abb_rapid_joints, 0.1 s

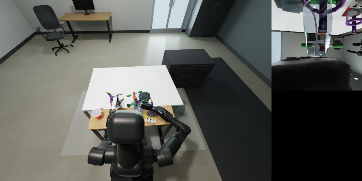R joints -50 -49 45 -10 -112 -7 -26, 493 -77 257, 86 37 -36, -40 92 -1, 24, tips -54 93 165, -58 136 178, -50 91 113, -69 94 108, -86 95 101. L joints -30 7 0 -8 22 17 -2, 549 114 232, 52 -82 -25, 79 35 50, 44, tips -5 113 152, -4 179 160, 16 107 102, 27 112 103, 43 113 105. Camera -95 -35 1141, 63 1 -78, 2 -100 0
T_ROB_R: MoveAbsJ [-49.6,-48.6,45.1,-10.4,-111.6,-7.3,-25.7], vmax, fine, tool0;
T_ROB_R: g_MoveTo 23.8;
T_ROB_R: Set_thumb [-53.9,93.2,164.8];
T_ROB_R: Set_index [-58.3,136.1,178.3];
T_ROB_R: Set_middle [-50.4,91.4,112.9];
T_ROB_R: Set_ring [-69.3,93.9,108.5];
T_ROB_R: Set_little [-86.4,95.4,101.3];
T_ROB_L: MoveAbsJ [-29.5,6.7,0.1,-7.5,22.4,17.3,-2.4], vmax, fine, tool0;
T_ROB_L: g_MoveTo 44.2;
T_ROB_L: Set_thumb [-4.7,113.3,152.0];
T_ROB_L: Set_index [-3.7,178.7,159.6];
T_ROB_L: Set_middle [16.1,107.2,101.6];
T_ROB_L: Set_ring [26.6,112.0,103.3];
T_ROB_L: Set_little [42.7,113.3,105.2];

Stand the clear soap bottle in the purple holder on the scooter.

T_ROB_R: MoveAbsJ [-51.0,-47.3,46.1,-10.0,-111.9,-7.3,-25.0], vmax, fine, tool0;
T_ROB_R: g_MoveTo 0.0;
T_ROB_R: Set_thumb [-54.0,92.6,165.0];
T_ROB_R: Set_index [-58.3,136.5,178.4];
T_ROB_L: MoveAbsJ [-30.0,3.8,0.2,-6.0,23.4,16.6,-0.9], vmax, fine, tool0;
T_ROB_L: g_MoveTo 50.0;
T_ROB_L: Set_thumb [-4.7,113.7,152.0];
T_ROB_L: Set_index [-3.7,178.1,159.7];
